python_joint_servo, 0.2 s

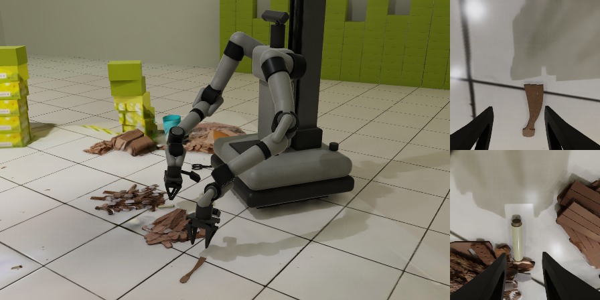R joints -25 3 -48 -63 -89 -34 -62, 457 26 59, 15 -2 -99, 16 99 0, 34. L joints -12 43 -14 -72 -81 -35 -46, 453 403 51, 20 15 -97, -72 69 -3, 49. Camera 848 1689 876, -33 -88 -34, -94 35 0
right.servo_j([-0.436, 0.051, -0.832, -1.105, -1.557, -0.600, -1.077])
right.gripper.move(0.034)
left.servo_j([-0.210, 0.755, -0.249, -1.252, -1.417, -0.619, -0.802])
left.gripper.move(0.049)

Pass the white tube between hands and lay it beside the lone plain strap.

right.servo_j([-0.391, 0.048, -0.854, -1.073, -1.665, -0.529, -1.004])
left.servo_j([-0.170, 0.858, -0.256, -1.389, -1.314, -0.594, -0.891])
left.gripper.move(0.050)
